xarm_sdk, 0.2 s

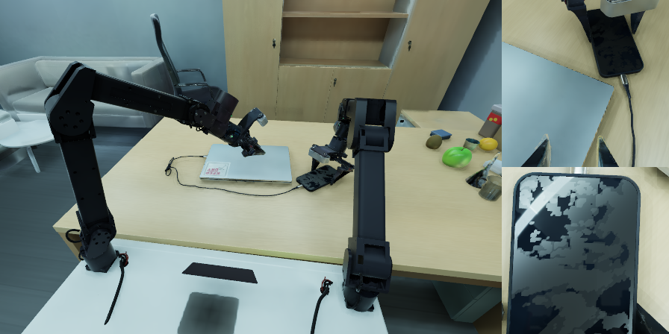R 411 -267 13, -29 31 -90, 74 67 -1, 87. L 350 -44 139, 38 -68 -63, -87 -50 1, 32. Camera -282 -110 532, 80 12 -59, 15 -99 0
right.set_servo_cartesian([411.4, -267.2, 12.8, -179.6, -25.3, 132.2])
right.set_gripper_position(842)
left.set_servo_cartesian([350.1, -43.7, 139.4, 179.2, -51.1, -59.4])
left.set_gripper_position(307)

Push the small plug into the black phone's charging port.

right.set_servo_cartesian([412.1, -266.9, 12.8, -179.2, -25.1, 131.7])
right.set_gripper_position(850)
left.set_servo_cartesian([350.2, -43.7, 139.2, 179.2, -51.1, -59.4])
left.set_gripper_position(313)
